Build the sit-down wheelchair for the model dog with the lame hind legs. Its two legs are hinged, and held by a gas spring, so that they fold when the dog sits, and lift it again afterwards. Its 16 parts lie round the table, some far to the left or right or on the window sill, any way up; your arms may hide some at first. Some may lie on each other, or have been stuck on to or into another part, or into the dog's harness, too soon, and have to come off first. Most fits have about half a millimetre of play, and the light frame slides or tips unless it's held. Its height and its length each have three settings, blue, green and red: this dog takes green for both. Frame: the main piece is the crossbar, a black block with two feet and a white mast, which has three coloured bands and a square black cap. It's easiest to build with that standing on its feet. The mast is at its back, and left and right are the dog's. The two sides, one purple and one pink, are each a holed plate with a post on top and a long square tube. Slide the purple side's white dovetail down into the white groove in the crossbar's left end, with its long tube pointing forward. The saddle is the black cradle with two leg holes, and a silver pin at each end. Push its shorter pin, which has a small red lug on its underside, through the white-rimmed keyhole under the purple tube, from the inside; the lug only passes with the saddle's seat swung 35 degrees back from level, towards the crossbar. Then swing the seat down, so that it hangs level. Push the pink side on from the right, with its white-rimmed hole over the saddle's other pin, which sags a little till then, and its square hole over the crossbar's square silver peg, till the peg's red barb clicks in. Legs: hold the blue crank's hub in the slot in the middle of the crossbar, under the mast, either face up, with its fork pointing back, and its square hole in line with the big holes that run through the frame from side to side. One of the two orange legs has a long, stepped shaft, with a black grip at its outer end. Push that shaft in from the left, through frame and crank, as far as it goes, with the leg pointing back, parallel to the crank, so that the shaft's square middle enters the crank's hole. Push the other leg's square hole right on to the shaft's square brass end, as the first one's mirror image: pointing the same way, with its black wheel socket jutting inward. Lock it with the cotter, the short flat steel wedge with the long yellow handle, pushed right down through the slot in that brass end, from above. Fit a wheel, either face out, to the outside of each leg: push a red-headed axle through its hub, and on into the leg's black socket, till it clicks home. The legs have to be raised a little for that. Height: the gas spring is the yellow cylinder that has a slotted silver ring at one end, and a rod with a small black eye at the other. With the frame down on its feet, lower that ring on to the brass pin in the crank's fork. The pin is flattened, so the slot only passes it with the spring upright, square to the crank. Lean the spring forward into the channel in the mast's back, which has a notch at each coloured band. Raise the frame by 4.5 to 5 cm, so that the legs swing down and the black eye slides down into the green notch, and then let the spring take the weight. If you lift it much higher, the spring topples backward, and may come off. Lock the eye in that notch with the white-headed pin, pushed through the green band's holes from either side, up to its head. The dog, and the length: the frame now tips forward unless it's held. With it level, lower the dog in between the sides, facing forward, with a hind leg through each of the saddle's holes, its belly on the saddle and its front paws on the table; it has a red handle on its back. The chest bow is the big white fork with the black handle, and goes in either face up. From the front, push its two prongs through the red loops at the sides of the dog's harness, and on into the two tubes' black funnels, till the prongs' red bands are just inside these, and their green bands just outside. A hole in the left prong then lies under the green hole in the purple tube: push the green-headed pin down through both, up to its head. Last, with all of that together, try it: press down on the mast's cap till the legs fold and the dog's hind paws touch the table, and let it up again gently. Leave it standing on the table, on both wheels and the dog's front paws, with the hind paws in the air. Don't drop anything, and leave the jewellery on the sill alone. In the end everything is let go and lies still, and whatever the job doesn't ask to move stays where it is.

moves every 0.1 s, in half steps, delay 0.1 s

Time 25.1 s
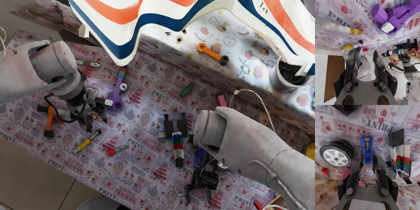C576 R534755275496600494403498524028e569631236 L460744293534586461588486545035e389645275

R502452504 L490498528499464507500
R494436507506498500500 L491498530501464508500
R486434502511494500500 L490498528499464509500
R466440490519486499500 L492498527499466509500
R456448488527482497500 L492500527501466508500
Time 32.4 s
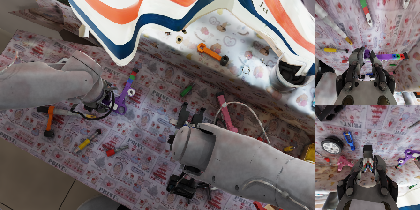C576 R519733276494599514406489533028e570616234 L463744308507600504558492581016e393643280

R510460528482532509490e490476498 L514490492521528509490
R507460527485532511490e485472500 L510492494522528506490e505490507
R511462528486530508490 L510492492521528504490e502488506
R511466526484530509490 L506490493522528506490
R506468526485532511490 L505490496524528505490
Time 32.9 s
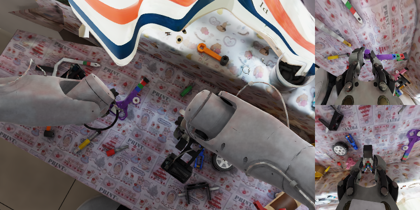C576 R521723281486599498422490562028e569612234 L466741307503597526579482559016e394643281

R505472524488534512490e485480500 L506492493523528503490
R504474520488534512490e479476502 L503494492523526503490
R513476521490530506490 L503494492524526505490
R508476520489532509490 L503494492522528506490
R505480517489534511490e491488499 L504496490522528506490
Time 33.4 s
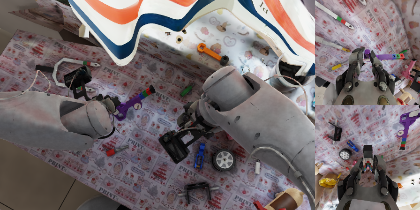C576 R522717285474596491446493584028e568610234 L468739307509589546591474532016e393643280

R503482518490534513490e487484499 L502496490522526506490
R509484516493532509490 L502496490522526506490e502494504
R507484517493534509490 L503494492524528505490e502492504
R504486514493534509490 L508492492523528503490
R504488514493534509490e496484495 L505492491521528504490
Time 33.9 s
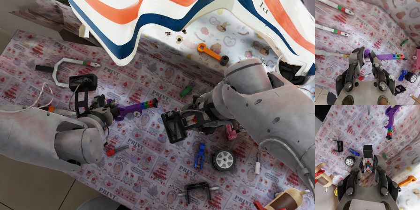C576 R521714288461592493472496596028e568608233 L469737306517578560597475506015e393643280

R504490514496534510490e496482495 L504492494524528505490
R505494511497534508490 L502494495524526505490
R501496508497536508490 L503496492524526505490
R500498506498536510490 L504496494525528507490
R500498504498536510490 L502496495523528508490
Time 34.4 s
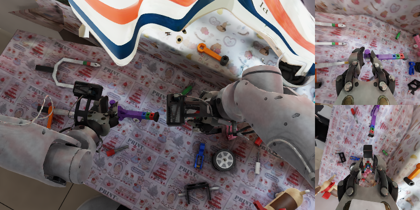C576 R520712291451587505509499600028e569605231 L471735304533563570594482473015e393643280

R500500504498536510490 L503494497522526506490
R498500505499536509490 L501494497524526505490
R498502505499536509490 L501494497526526505490
R495502504500536511490 L503496497525526507490
R495500504500536511490 L505494496525528507490e514494512
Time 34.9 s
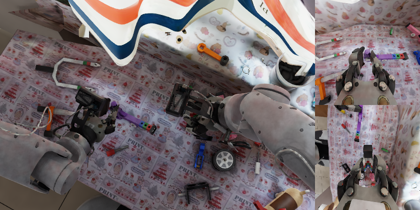C576 R520713294448582522542502591028e573603229 L472733303548550573585494448015e393643280

R494500502498536510490 L506492498524528505490
R493500505498536510490 L504494498524528505490
R495500504500534511490 L504498498524524505490
R494500502503534512490e530514488 L504502498523522503490
R495504498505532513490e532518489 L502522499514516503490
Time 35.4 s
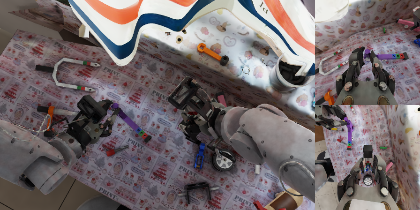C576 R519714296451578540569506572028e578604227 L474731302563536569570511430015e396643282

R494504496508530514490 L498544501505506502490
R498506494510528513490 L500530500
R498506494514526512490 L504508498
R501508493515524511490 L503498501
R502510488518522512490 L503498503
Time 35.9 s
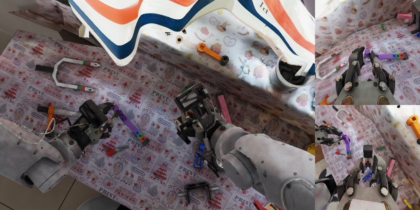C576 R520714296456568559584507555028e584609225 L473737301564536568568513428015e399646283

R505512487522520512490
R507516484526518511490
R510518483528516510490
R509518481530516509490
R512520482530516509490
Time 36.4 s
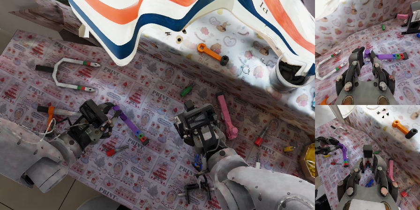C576 R523716294464543583592502539028e590626223 L474736301565535568568513428015e399646283

R511520480531516511490
R515524483530516509490e512600476
R513526484527514508490
R507526491515510505490
R502526495
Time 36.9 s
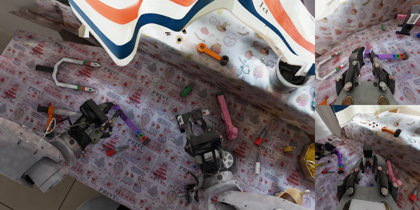C576 R526721291472519594596500528028e592645220 L474736302565535568568513428015e399646283

R498514501
R498510501
R496508502503500503490
R498510501
R498510501
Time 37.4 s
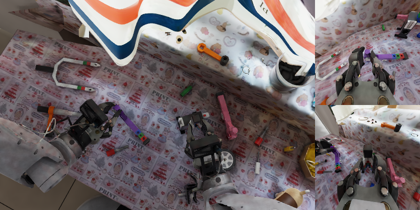C576 R526725290473518595596501527028e591650219 L474736302565535568568513428015e399646283

R496506502
R496502502
hold
R499496503
R498496501
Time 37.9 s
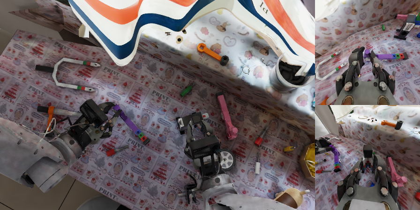C576 R526725290473518595596501528028e590652219 L474736302565535568568513428015e399647283

R498496501
R499496503
R499498503
R498498501
R498496501
R496496502
R496496502
R498496501
R498496501
R498496501
R498496501
R498496501
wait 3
R500504500 L500506500
R500508500 L500510500
R500512500 L499512498
R499512498 L501512497
R498510496 L501508497
R498506496
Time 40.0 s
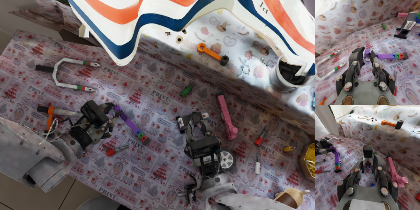C576 R526727291473517595596500527028e589652220 L474738302565535568568513428015e400648283

R499504498
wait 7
Re485486521
Re467472540
Re455464549
Re450464547
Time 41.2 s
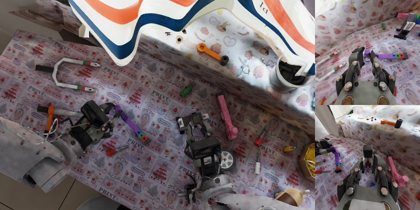C576 R526727290474517595596502526028e586650223 L474738302565535568568513428015e400648283

R496502500e459472537
R496502500
hold
hold
hold
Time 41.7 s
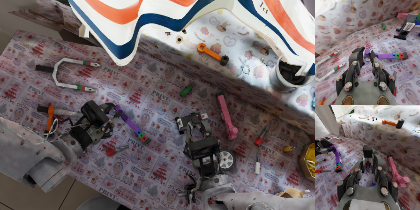C576 R525727290473517595596501528028e579646229 L474738302565535568568513428015e400648283

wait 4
R504500500500500500516 L500502500500500500516
R504500500500500500516 L500500500500500500516
R503498501500500500514 L500500500500500500513
R501496502e510504494
R508492477e525504483 L483488485
R514488451 L467480466
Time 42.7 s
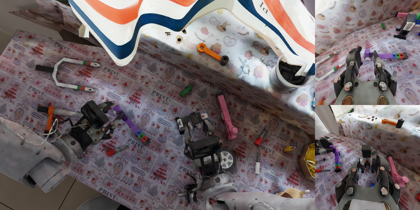C576 R527727289472517595596500528043e581645229 L473738301565535568568513428030e399646283

R512494450494500496500 L478470472496504506500
R505500461489500489500 L501464487492506512500
R501502476484498483500e517470495 L531452513492512518500
R497508482476496478500e508460503 L546452522490518524500
R503508471472500484500 L533462523497520525500
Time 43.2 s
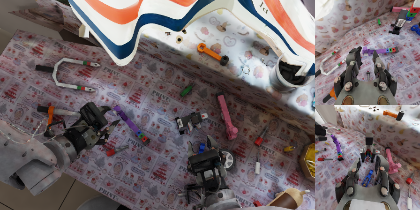C576 R528729279475532591596493529043e585641227 L473733297564548560561515422030e397637284

R506508456470504491500 L516478513503522527500
R510516442467506494495 L504492505501522530500
R513516438466506497495 L506490504503522529500e528444515
R508508462480504499500 L506490504502514516500e513466505
R509506464482504499500e492472506 L505492502502514514500
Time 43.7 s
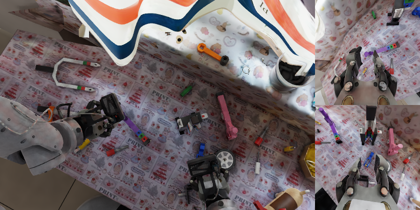C576 R531734267482559579596494527039e586631227 L476730299560564548541527413030e403620289

R516518446471506497500e488464507 L502498499500520526500
R506508463481502497500 L505494502502514516500
R509508464481502497494 L506492504502514516500
R512518445471504497494 L499500498500520526500
R509508464480504498500 L506492504502516516500
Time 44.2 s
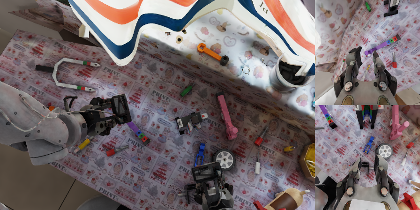C576 R536740253488578562597498522034e585625227 L476730298551577539520533408030e413611291

R507506469482504499500 L503494503502512516500
R509512459478504498500 L499498498502514521500
R508510462480504498500 L507494501502516516500e530472500
R507508469484502498494 L504496500502512514500e521480498
R503506475487502499494 L505496502500510511500
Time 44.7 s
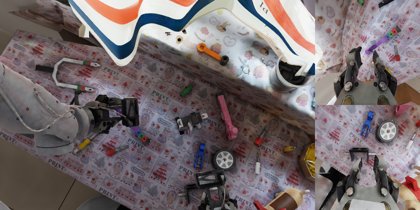C576 R538743243492588547598499519031e585621227 L475730298542584534504536407030e422604292

R503506481488502498500 L507494501501510508500
R501504487493500499500 L503494507503506507500
R499502492496500500500 L504496505502504506500
R501502491496500500500 L503496503502504504500
R501502493496500500500 L503496503500504504500
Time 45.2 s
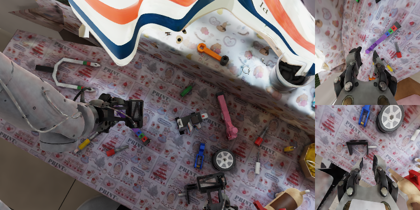C576 R540745238494592539599499517028e584620227 L476730298539587532496536407030e426601292

R501502491496500500500 L503498503500504504500
R498500496 L504496505
L504496505502512514505
L502498504503520527505
L509494507503524529500
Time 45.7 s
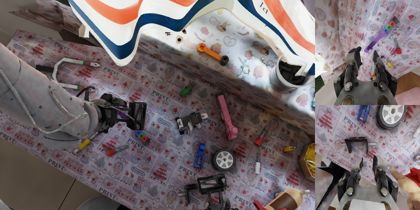C576 R540745237494593537599499517028e584619227 L475731298532591528487534407033e431598291

L507496506503524527500
L508494508503524527500
L507496506503522529500
L509496507503522529500
L509496505501524530500
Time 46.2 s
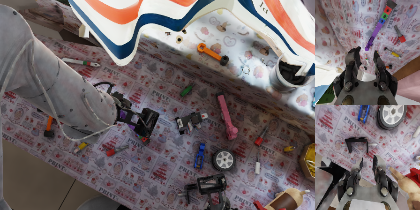C576 R540745237494593537599499517028e584619227 L475731298510596524459526412035e448593288

L508496508501524530500
L508496508503524527500
L507498506503524527500
L505500502501524530500
L508498503501522530500
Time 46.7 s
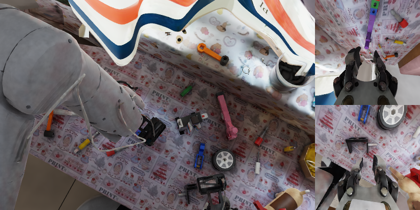C576 R540745237494593537599500517028e584619227 L475730298485596525434509425035e464592283

L508498503501522530500
L508500503502514514500
L507502501e501504502
hold
hold
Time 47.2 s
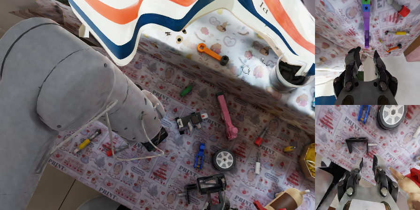C576 R540745237494593537599500517028e584619228 L475730299476593527427501432035e471595280

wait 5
R501506502 L501504502
R499510503 L501508502
R499512503 L500510504498500501500
R499514503 L498510505
R499512503 L498510505
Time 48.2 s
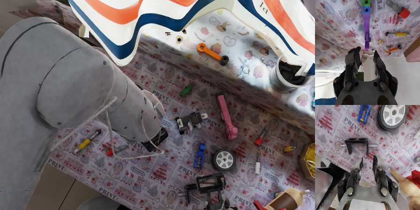C576 R540746238494592538599499517028e584621228 L475732299476593527426500432035e471596281

R498512501 L497510503
R498514501 L498510505
R499514503 L498512505497500499500
R499514503 L498512505
R499514503 L496510506
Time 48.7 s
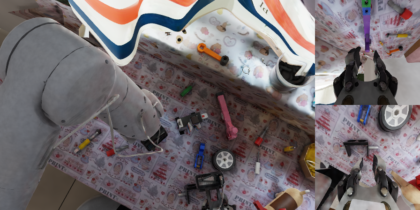C576 R539749239494592538599499517028e583623229 L475734299477594526426500432035e471598282

R498514501 L498510505
R500514500 L498512505
R500510500 L498508505
R500510500 L497508503
R501512502 L498510505
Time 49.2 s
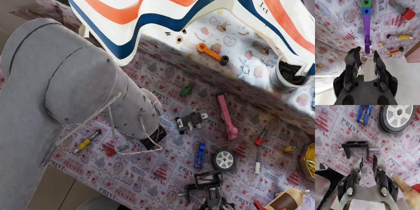C576 R539751240494592538599500517028e582625229 L475736300477594525426500432035e471600282

R501514502 L496512506
R500510500 L498506505
R501510497 L497506503
R500512500 L498510505
R501514502 L496512506
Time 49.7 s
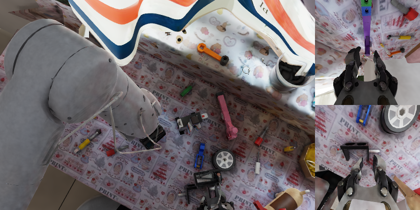C576 R539753240494592538599500517028e582627230 L474738300477594525426500432035e471602283

R500510500 L498506505
R501506497498502501472 L499502503500500500465
R501504497498502501472 L499502503502500499465
R504504498497500499485 L499500503502500499479
R504504498 L499500503500500500485
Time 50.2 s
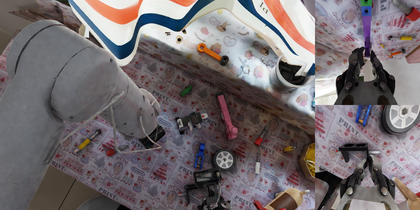C576 R539754241494593537599500517003e581628230 L474740301477594526426500432016e472603283

R504502498 L499500503500500500485
R500500500 L500500500500500500485
hold
hold
hold
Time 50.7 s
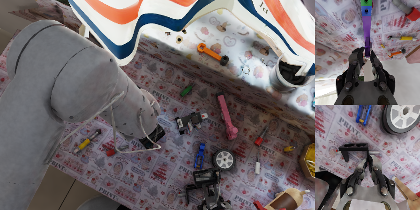C576 R538754241494593537599500517003e581627230 L474740301477594526426500433016e471601283

hold
L500472500
L503446501500496500490
L512448502497482503490
L516462502496472506490
L524472505496466506490
L524476505494464507490
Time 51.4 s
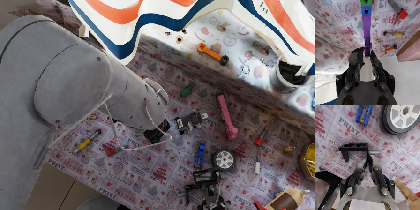C576 R538754241494593537599500517003e581627230 L475729300468593517440494420016e470596281

L526480505493464505490
L523480503494464507490
L520480502494464507490
L522482502494464507490e496516510
L522484502496464506490e496520510
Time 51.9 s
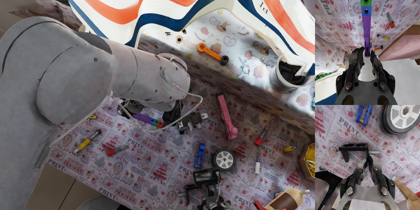C576 R538754241494593537599500517003e581627230 L480724300458591499471486405016e470598282

L523486499495464504490
L522486500496464506490
L520488501498464505490
L519492499500464504490
L518492497500464504490
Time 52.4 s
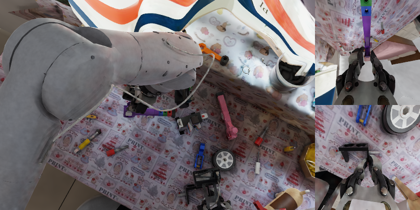C576 R538754241494593537599500517003e581627230 L485720299457589482506482402016e470603284

L518494497500462504490
L519496499500462504490
L518498497502462504490
L517498495503462503490
L517500493503464503490
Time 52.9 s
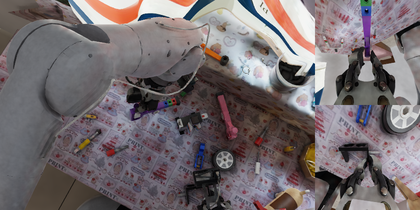C576 R538754241494593537599500517003e581627230 L489719297462587469537484408016e470606286

L517500495504464505490
L517500495504462505490
L517502495503462503490e485508511
L515502494503464503490
L517500493502464504490
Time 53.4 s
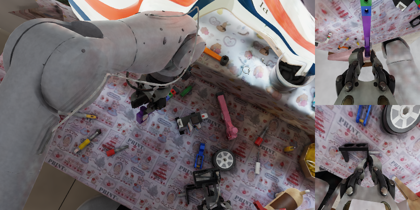C576 R538754241494593537599500517003e581627230 L493719296470587461567490426016e467608287

L517500493503462503490
L517502495503462503490
L517500493503464503490
L518500492503464503490
L516500491503462503490
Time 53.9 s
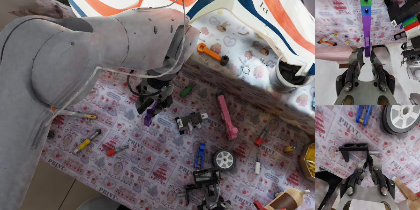C576 R538754241494593537599500517003e581627230 L497720294481588456588495454016e464608289

L517500493503462503490
L518500492503464503490
L523502493503464503490e469504513
L527502493505462502490e467506514
L535504490504462498490
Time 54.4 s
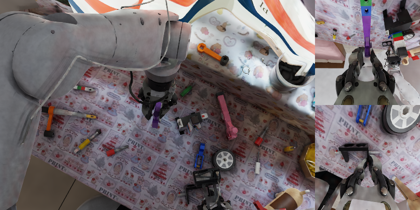C576 R538754241494593537599500517003e581627230 L502720293494589456599501487016e459607291

L532506489504468498490
L529506492502472499490
L523504493502476499490
L514502496502488499490
L511502495500492500490
